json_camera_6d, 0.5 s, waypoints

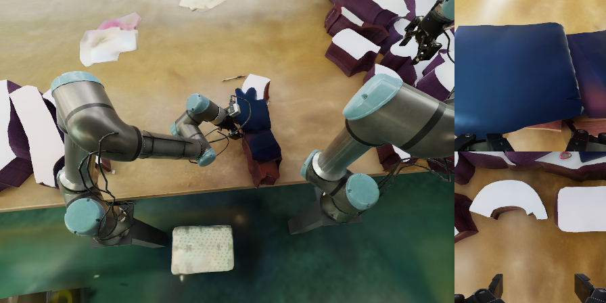R 646 -348 892, -4 41 91, 10 91 -41, 86. L 59 -102 1141, 56 24 79, 18 90 -40, 68. Camera 1058, -1 -41 -91
{"right": {"position": [0.646, -0.348, 0.892], "rotation": [0.995, -0.073, 0.072, 0.096, 0.908, -0.409], "gripper": 0.086}, "left": {"position": [0.059, -0.102, 1.141], "rotation": [0.807, -0.369, -0.461, 0.180, 0.897, -0.403], "gripper": 0.068}}

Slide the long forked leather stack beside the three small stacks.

{"right": {"position": [0.646, -0.348, 0.892], "rotation": [0.995, -0.072, 0.072, 0.096, 0.908, -0.409], "gripper": 0.086}, "left": {"position": [0.199, -0.127, 1.152], "rotation": [0.692, -0.414, -0.591, 0.190, 0.895, -0.404], "gripper": 0.068}}
